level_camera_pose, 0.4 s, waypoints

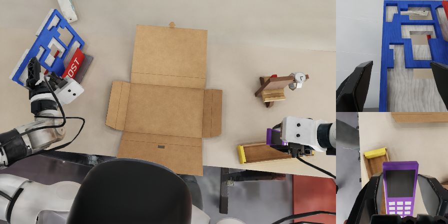R 259 562 108, -47 87 14, 13 -9 99, 39. L -317 550 285, -25 14 96, 20 98 -9, 65. Camera 684, 0 96 29, 100 0 0
R565641277453587514513491599039 L421638321475514596520598491065

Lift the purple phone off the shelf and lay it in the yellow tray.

R563644273458591504499495600029
